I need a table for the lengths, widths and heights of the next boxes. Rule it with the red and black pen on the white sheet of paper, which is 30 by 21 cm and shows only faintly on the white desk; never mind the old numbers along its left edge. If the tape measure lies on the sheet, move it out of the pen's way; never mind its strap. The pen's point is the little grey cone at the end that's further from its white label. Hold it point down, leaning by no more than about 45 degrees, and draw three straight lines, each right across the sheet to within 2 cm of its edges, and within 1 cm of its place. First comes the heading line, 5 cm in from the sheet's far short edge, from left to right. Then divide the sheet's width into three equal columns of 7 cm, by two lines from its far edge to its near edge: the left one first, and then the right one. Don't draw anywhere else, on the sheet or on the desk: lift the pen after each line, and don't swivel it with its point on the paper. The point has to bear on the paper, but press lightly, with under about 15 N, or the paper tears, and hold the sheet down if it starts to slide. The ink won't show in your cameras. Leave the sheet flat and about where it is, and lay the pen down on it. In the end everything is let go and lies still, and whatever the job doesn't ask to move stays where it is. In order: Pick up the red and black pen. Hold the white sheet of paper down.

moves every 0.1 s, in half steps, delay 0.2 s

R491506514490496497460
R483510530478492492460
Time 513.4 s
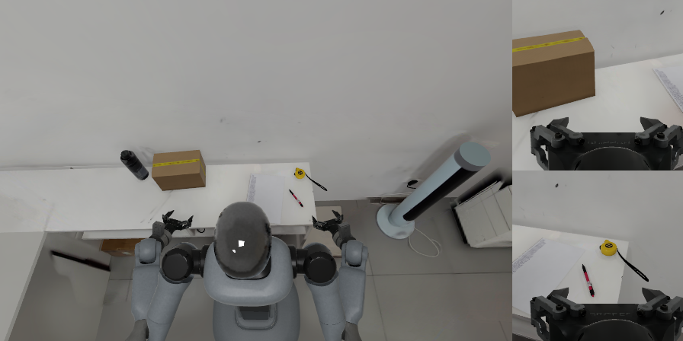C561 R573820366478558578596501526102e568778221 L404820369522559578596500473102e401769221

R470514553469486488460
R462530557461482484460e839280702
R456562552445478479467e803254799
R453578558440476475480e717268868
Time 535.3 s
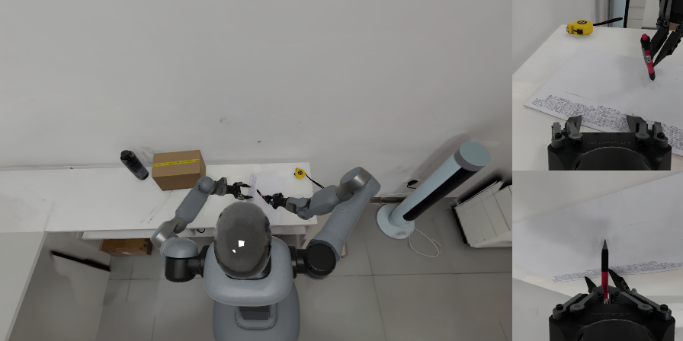C561 R501856401430556544447501415008e596735360 L487870418580558515518500402066e394799326

R493508430
R491508431
R490508430
R491508428
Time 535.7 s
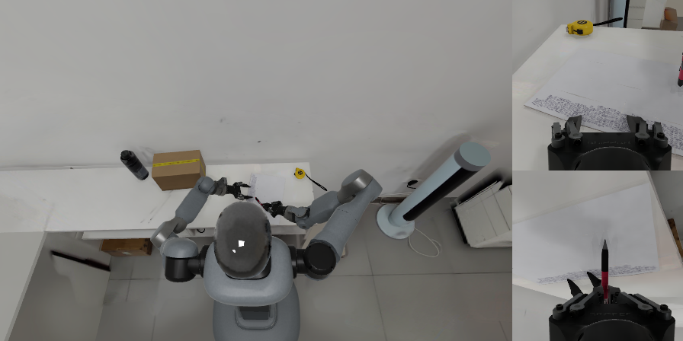C561 R500856390430556544447501415008e598737359 L487870418580558515518500402066e394799326

R494508441e508518491
R496508453
R500490474
R501474486
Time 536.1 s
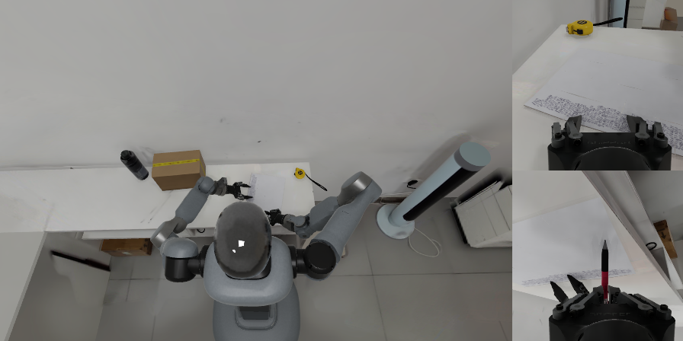C561 R497857379430556544447501415008e599740358 L487870418580558515518500402066e394799326

R503478497
R501492498
R503502497
hold
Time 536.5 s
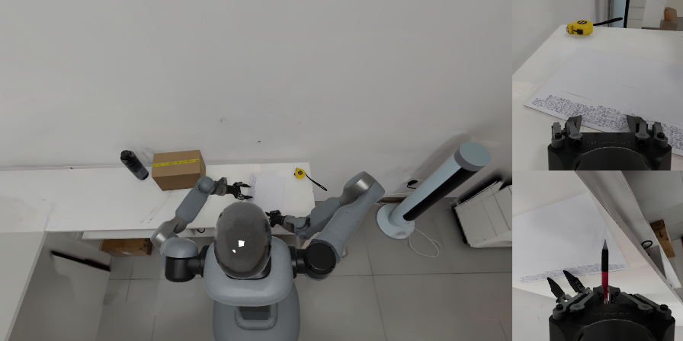C561 R497853376430557543447500415008e600737357 L487870418580558515518500402066e394799326

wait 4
R505498507493500489492 L500494500
R507496513485500477492 L500484500
R501490521480498468492 L496456499
R500492526476498460492 L493430499
R498496532476496457492e422420545 L483414502
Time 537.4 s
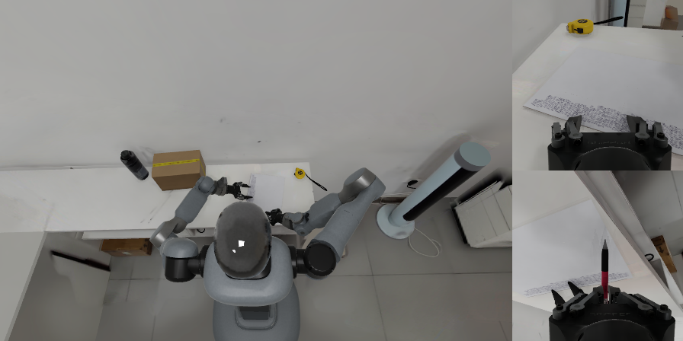C561 R500855377439570538446499416008e597731359 L486869417579559514518499402066e392799326

R499504533476496457492e408434547 L474418497
R503514538476496457492 L465424495
R501520540476496457492 L468424495
R500524541480498461492 L467424496
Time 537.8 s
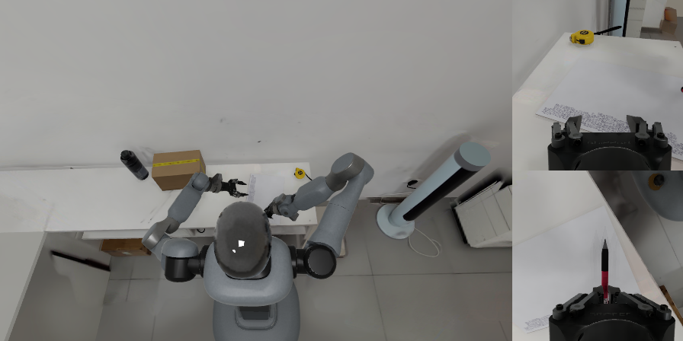C561 R503857381466592520446498416008e583717367 L480857416579559514519499402066e385795323

R498526537484498466492e421520528 L467424494
R499526527486500473492e441532522 L484450497
R495526522488500480492 L502474501e501502496
R496526515493500489492 L508486499
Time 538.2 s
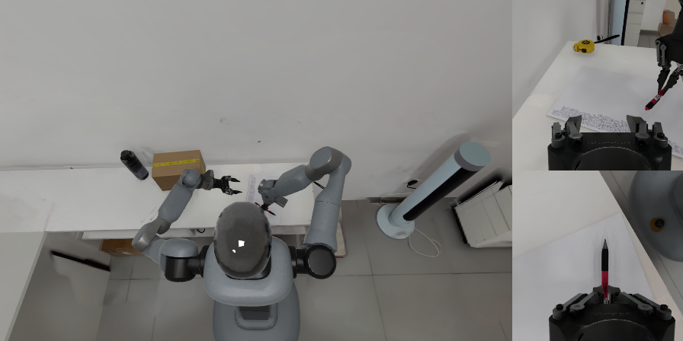C561 R505862386493600504447500415008e565716374 L472845415579559515519499402066e379791321

R495528509 L509486502
R498524499 L507486501
R497518497 L507486501
R496508502 L506490502
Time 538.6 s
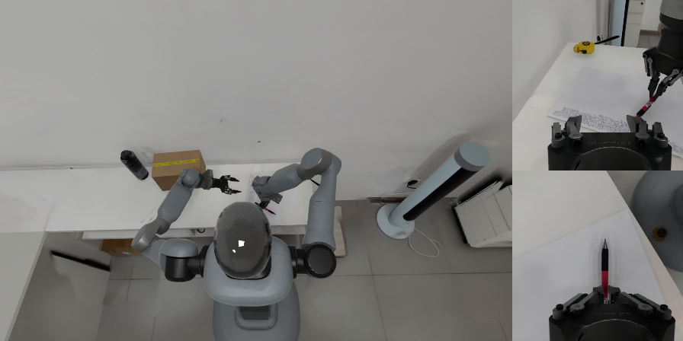C561 R505867388500600500446500416008e559721376 L472844415579559514518499402066e379791320

R497504500 L504494501
R497502500 L503496500
R497502500
R497502500
